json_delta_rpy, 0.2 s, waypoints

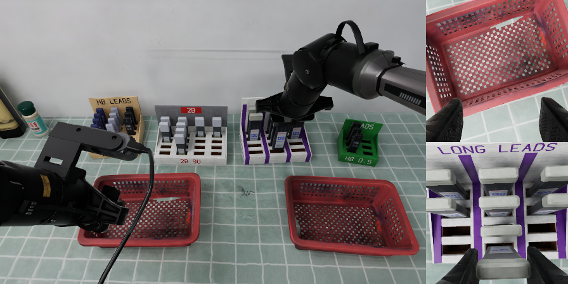R 476 -124 134, 42 2 -91, 4 -100 0, 31. L 236 193 194, 45 -14 -88, -30 -95 -1, 49. Camera 18 26 553, 68 1 -73, 0 -100 -2

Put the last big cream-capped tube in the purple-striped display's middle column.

{"right": {"position": {"x": -0.1, "y": 0.7, "z": -15.8}, "rotation": {"roll": -0.2, "pitch": 0.1, "yaw": 0.2}, "grip": 0.13}, "left": {"position": {"x": -0.2, "y": 0.1, "z": 0.0}, "rotation": {"roll": 0.2, "pitch": -0.1, "yaw": -0.3}}}
